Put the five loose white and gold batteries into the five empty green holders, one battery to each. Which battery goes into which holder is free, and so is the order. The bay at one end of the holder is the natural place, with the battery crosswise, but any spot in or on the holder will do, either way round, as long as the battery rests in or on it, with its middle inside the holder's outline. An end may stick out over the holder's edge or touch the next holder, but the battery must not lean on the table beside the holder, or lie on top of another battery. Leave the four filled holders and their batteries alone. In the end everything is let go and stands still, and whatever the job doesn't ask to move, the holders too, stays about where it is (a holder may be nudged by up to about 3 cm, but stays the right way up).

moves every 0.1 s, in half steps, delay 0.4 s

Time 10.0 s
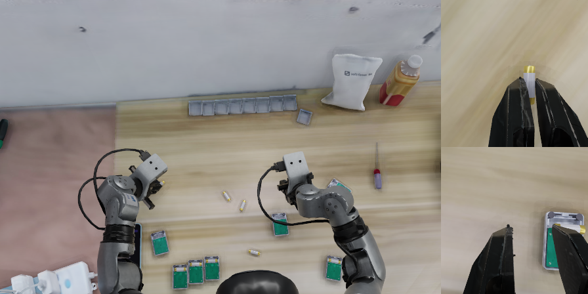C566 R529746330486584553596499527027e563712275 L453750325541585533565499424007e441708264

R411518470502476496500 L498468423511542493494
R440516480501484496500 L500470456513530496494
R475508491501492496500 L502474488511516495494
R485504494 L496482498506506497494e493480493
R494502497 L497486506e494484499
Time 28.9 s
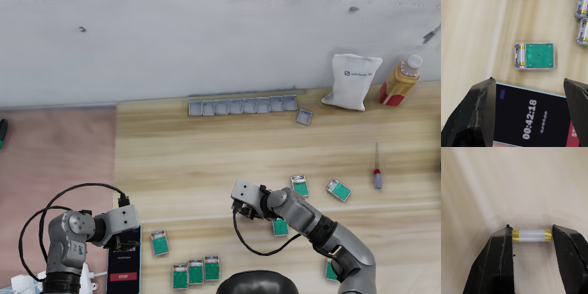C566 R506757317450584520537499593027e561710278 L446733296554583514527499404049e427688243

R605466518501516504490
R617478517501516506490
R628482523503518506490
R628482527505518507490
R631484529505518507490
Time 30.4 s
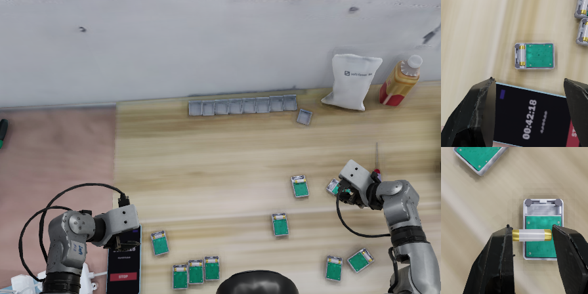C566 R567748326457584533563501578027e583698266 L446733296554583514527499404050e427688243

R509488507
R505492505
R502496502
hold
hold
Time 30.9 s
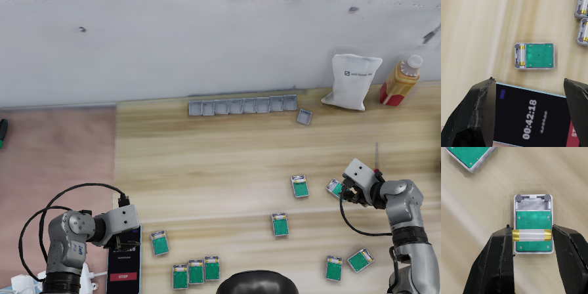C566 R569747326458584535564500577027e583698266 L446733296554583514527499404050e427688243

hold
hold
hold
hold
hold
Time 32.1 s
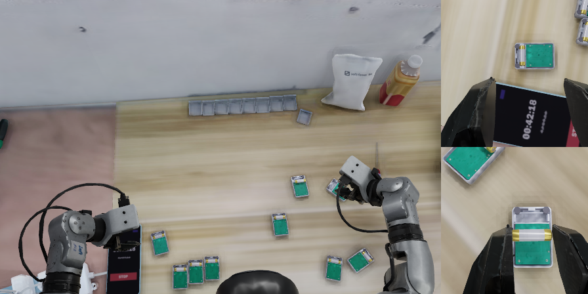C566 R566749329457583535563500577027e581700268 L446733296554583514527499404050e427688243

R499506504500498498509
R500502502500498498508
hold
hold
hold
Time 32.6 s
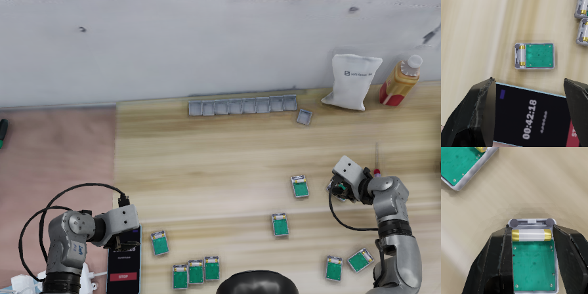C566 R564754331458583536564500577031e578702271 L446733296554583514527499404050e427688243

R498492500
R498482500
R502458496500500500514
R507440495500500502514
R520414482499500504509
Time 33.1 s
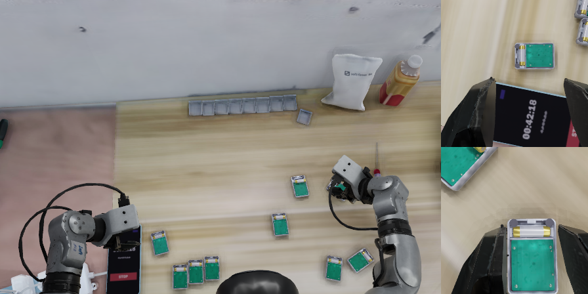C566 R564754331458584535563499577035e578701271 L446733296554583514527499404050e427688243

R532398470
R532412472
R517440480
R503472492
R502484498
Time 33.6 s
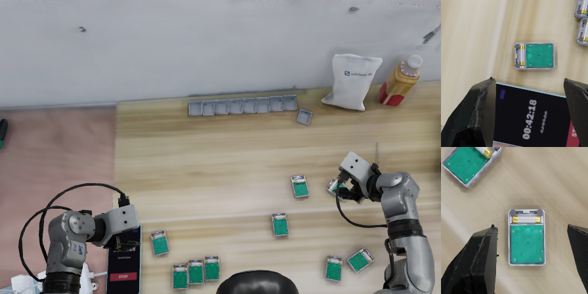C566 R569741328460585534563498577049e582696268 L446733296554583514527499404050e427688243

R500492500
R500492500
R502492500
R502492500
R502494502
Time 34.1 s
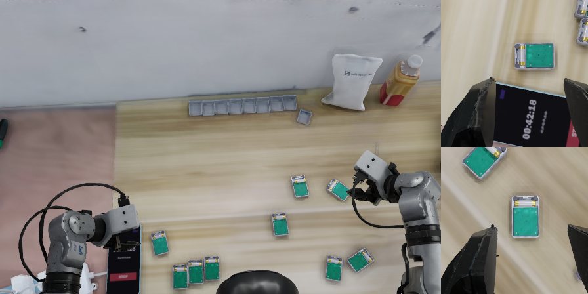C566 R571734325458584534563500578049e585691265 L446733296554583514527499404050e427688243

hold
hold
hold
hold
hold
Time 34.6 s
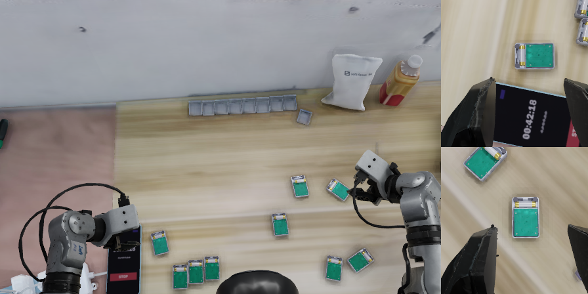C566 R571733325458584534563500578049e586691265 L446733296554583514527499404050e427688243

hold
hold
hold
hold
hold
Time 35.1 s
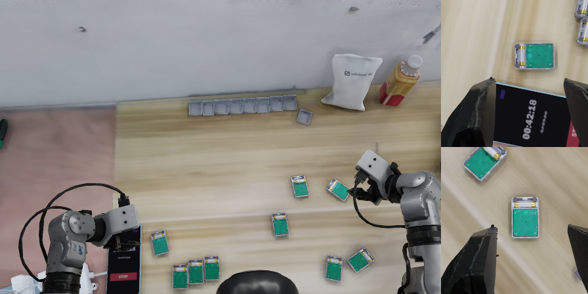C566 R571733326458584534563500578049e586691265 L446733296554583514527499404050e427688243

hold
hold
hold
hold
hold
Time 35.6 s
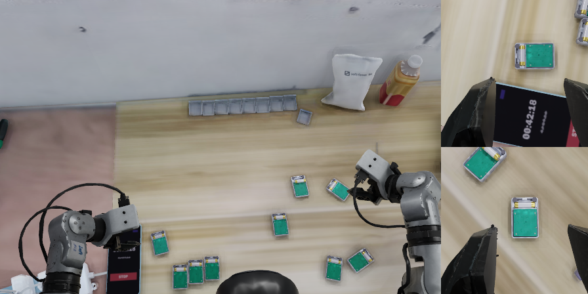C566 R571733326458584535563500578049e586691265 L446733296554583514527499404050e427688243

done
